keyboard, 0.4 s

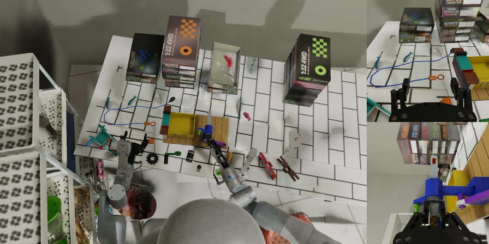R 121 1130 389, -45 1 89, 2 100 0, 17. L -168 1111 394, 14 27 95, 99 0 -15, 69. Camera 1236, 1 93 38, 100 -2 0

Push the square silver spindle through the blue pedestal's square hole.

R> d1 w1 x1
